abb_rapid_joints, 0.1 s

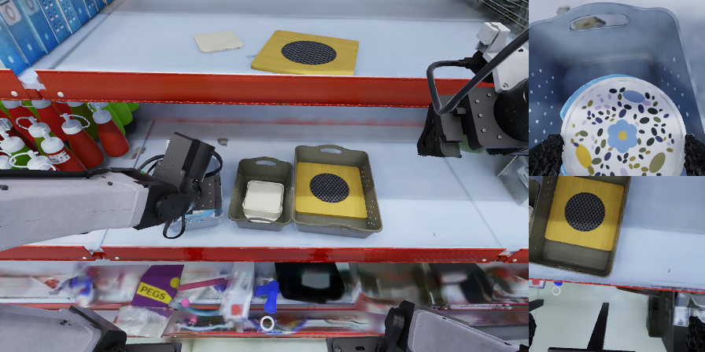R joints -22 63 92 -92 -11 -21, 191 -272 309, 49 1 -87, 1 -100 -1, 94. L joints -28 77 34 -7 -22 -24, 318 128 72, 69 4 -72, 5 -100 0, 77. Camera -82 -1 548, 68 -4 -73, -3 -100 2
T_ROB_R: MoveAbsJ [-22.2,62.7,91.8,-92.1,-10.8,-20.7], vmax, fine, tool0;
T_ROB_R: g_MoveTo 94.0;
T_ROB_L: MoveAbsJ [-28.0,77.3,33.9,-7.0,-21.6,-23.6], vmax, fine, tool0;
T_ROB_L: g_MoveTo 76.7;

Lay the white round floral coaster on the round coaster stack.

T_ROB_L: MoveAbsJ [-27.6,78.1,32.0,-5.6,-20.8,-22.9], vmax, fine, tool0;
T_ROB_L: g_MoveTo 72.0;
